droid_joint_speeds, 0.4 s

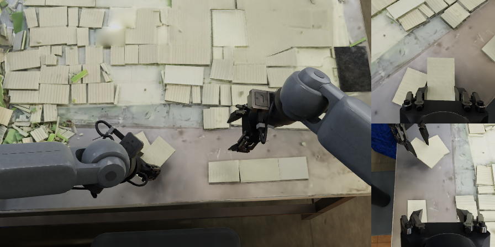R joints 43 25 -88 102 41 -28 -58, 439 -192 128, 1 40 -92, 100 -4 0, 71. L joints -30 -55 86 -115 -122 34 -44, 398 13 60, 27 -26 -93, -68 -73 1, 56. Camera 99 -66 1251, 32 -1 -95, -5 -100 0

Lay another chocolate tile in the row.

[-0.11, 0.11, 0.10, -0.07, 0.24, 0.06, 0.14, 0.19, -0.20, -0.19, 0.23, 0.07, 0.23, 0.02, 0.43, 0.50]
